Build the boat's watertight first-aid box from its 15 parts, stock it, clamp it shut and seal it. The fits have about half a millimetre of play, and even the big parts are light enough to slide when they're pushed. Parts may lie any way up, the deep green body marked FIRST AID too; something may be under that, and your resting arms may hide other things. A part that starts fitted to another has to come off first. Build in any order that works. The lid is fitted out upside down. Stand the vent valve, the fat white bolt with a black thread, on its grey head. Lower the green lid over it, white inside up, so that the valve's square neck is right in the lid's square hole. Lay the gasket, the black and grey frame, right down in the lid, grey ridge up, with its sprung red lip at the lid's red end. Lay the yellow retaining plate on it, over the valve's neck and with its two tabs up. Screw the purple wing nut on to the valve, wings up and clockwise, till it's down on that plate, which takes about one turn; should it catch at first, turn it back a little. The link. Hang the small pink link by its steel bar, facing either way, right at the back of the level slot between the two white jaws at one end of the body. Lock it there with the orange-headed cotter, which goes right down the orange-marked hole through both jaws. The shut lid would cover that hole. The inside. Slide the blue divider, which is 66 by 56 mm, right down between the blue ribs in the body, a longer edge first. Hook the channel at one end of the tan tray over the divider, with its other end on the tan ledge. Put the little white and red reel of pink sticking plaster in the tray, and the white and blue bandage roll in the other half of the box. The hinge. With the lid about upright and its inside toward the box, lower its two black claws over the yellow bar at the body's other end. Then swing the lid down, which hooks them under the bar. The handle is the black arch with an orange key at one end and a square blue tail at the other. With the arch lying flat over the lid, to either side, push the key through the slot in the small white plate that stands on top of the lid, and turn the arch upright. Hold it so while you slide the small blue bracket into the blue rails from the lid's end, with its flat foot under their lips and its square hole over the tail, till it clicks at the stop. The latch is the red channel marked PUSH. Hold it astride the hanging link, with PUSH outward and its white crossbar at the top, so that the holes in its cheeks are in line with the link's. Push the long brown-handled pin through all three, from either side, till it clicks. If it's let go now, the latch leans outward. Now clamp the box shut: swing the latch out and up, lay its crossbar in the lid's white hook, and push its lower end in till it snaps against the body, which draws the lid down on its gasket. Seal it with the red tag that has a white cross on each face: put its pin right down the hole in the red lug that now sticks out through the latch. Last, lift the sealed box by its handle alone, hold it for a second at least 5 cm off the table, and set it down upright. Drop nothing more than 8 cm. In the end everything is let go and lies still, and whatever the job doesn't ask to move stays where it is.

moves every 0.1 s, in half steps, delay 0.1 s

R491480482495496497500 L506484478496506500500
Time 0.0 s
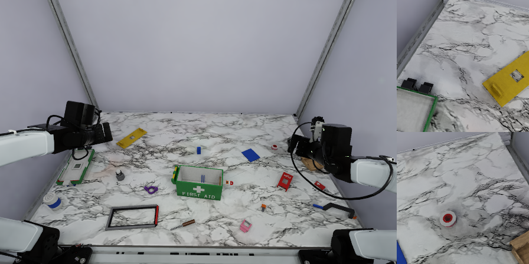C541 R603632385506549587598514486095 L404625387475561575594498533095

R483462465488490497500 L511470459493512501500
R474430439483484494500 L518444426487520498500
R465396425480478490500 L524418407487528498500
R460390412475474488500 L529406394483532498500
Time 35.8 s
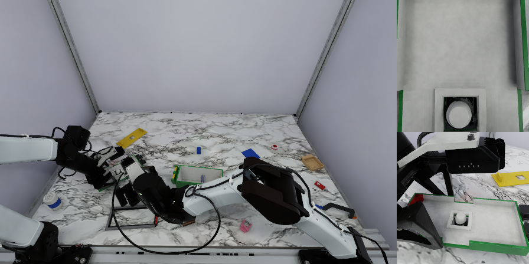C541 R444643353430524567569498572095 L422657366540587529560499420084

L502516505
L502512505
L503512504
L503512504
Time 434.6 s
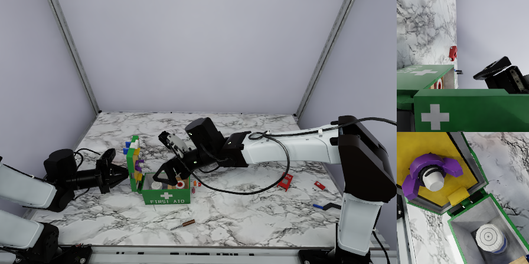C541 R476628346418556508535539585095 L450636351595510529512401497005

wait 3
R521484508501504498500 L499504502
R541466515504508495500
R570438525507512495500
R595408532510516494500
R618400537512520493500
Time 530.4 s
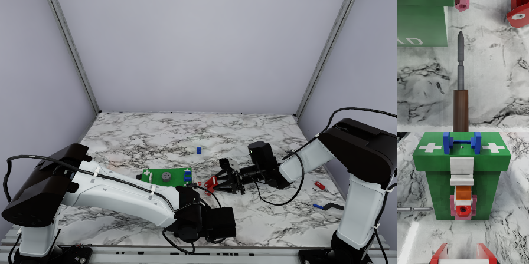C541 R517652351406535495494498600037 L500656322506586550600491503009

L502496501
L503496499
L503496499
L503496499
hold
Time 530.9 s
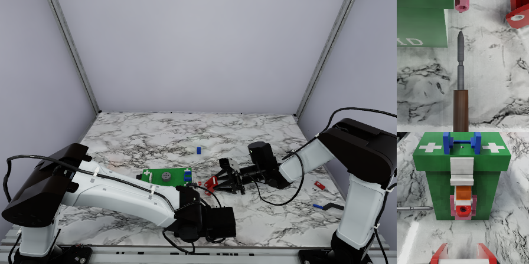C541 R517652351406535495494498600037 L500655322506586550600491504009

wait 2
R494498499
R487498498501500503490
R483498498
R479496497
R476496500
R470496497
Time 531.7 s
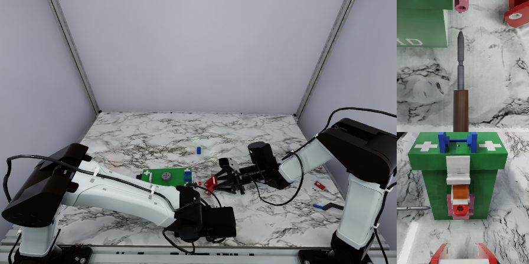C541 R517652352407535496496499600037 L500655322506586550600491504009

R474494499
R477492502505498504490
R481486507506498505490
R482486505505498507490
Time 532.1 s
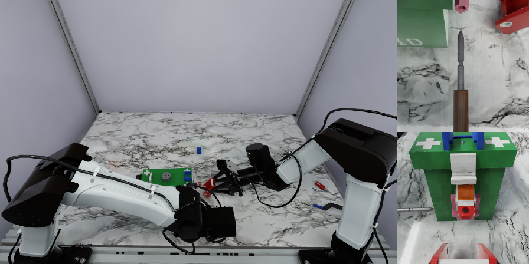C541 R516653351407536496495500600037 L500655322506586550600491504009

R482486505505498507490
R482486505506498505490
R485486504505498504490
R488486506505498504490
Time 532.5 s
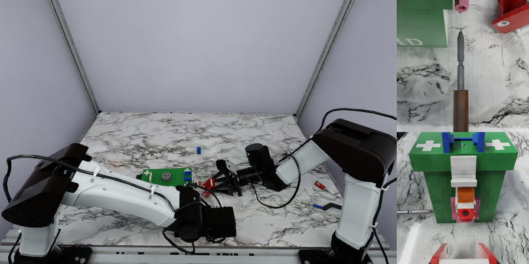C541 R515653351406535496495499600037 L500655322506586550600491504009

R493490505
R498496504
hold
hold
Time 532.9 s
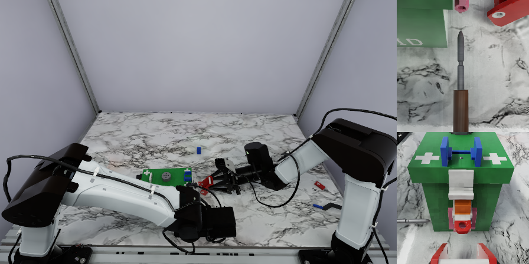C541 R513651351406533496495497600037 L500655322506586550600491504009

hold
R496500500
R491500500
R487500500
R484502497
R483502498
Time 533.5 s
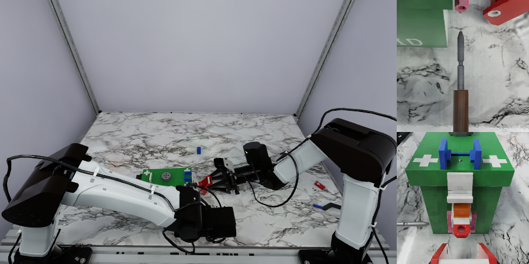C541 R512651351406533495494497600037 L500655322506586550600491504009

R484502501
R484500501
R484500501
R488500501
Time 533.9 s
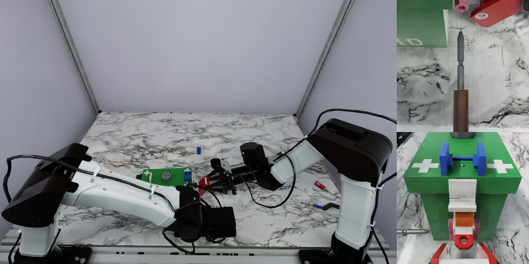C541 R509651351406533495493498600037 L500655322506586550600491504009

R495500502
hold
hold
hold
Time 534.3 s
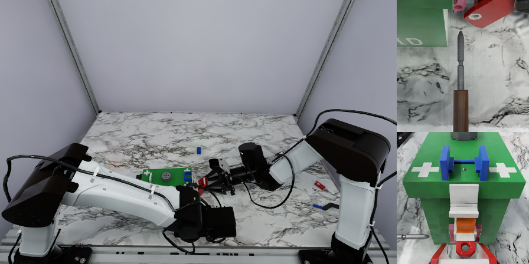C541 R508651351406533495494498600037 L500655322506586550600491504009

R500500504
R502500505
R502500505
R500500504
R500500504
R500500504
hold
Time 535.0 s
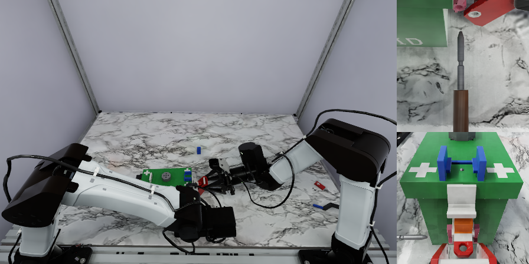C541 R508651351406533495494497600037 L500655322506586550600491504009

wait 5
R496500498 L499498506496500500492
R492498498 L499496511494502499492
R490498497 L500494513494502499492
R489498499 L499490520494500499492
R490498497 L499488520
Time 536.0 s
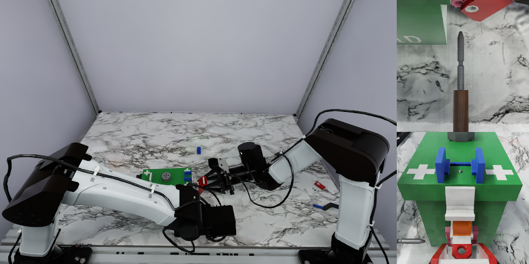C541 R508651351406533495494497600037 L500656322506588548600492503009

R490498497 L502488514
R490498497 L500490509
R492498498 L499490506
R494500499 L497492505
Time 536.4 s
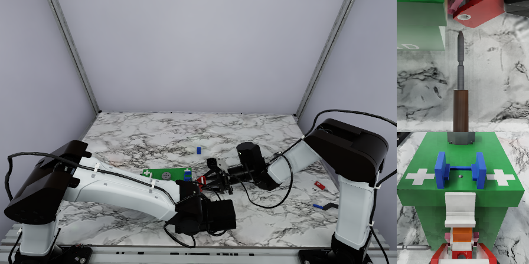C541 R507651351406533495494497600037 L501655323506588547600491504009

R496500498 L497492505
R496500498 L497492507
L497494505
L498498504
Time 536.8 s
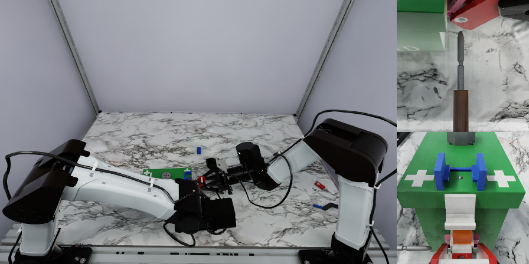C541 R506651351406534495494497600037 L501654324507588546599491503009

hold
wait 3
L502504505499498497492
L502504510500496496492
L502504514499492493492
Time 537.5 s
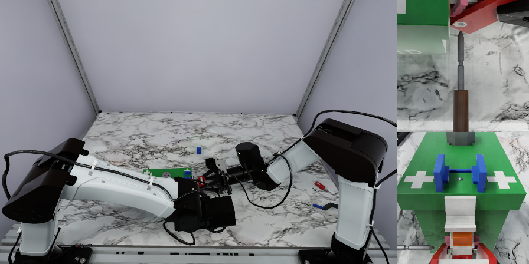C541 R506651351406534496495497600037 L500654324506588546599491504009

L500504513499492493492
L501506512500496496492
L502506505501502498492
L503506504502506501492
